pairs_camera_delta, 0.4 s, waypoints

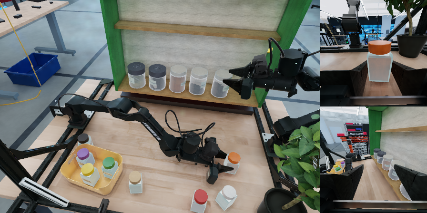R 252 -110 703, -85 -19 49, 50 -57 65, 73. L 277 226 766, 98 21 -5, -17 65 -74, 45. Camera 717, 1 -75 -66

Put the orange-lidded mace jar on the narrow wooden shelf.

R: position x=-65 y=+81 z=-30 rotation rx=-3.1 ry=+1.8 rz=-13.0 grip=+1 | L: position x=-64 y=-128 z=+10 rotation rx=-1.4 ry=+3.3 rz=-3.1 grip=-20
